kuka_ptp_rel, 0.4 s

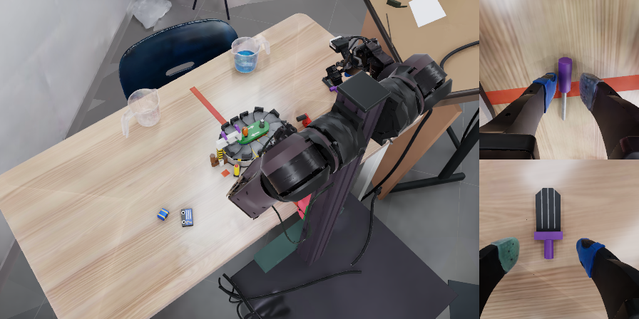R joints 19 35 1 54 31 10 -43, 336 -361 54, 41 -7 -91, -12 -99 2, 54. L joints -29 -9 74 78 -17 -32 72, 165 -15 14, -2 -7 -100, -99 13 2, 22. Camera -261 462 1105, 43 -31 -85, -59 -81 0

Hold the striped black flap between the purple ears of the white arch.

R: GRIP(53.0)
L: PTP_REL {A1 -1.98, A2 -2.05, A3 -0.54, A4 9.51, A5 -7.11, A6 2.19, A7 8.92}
L: GRIP(22.1)
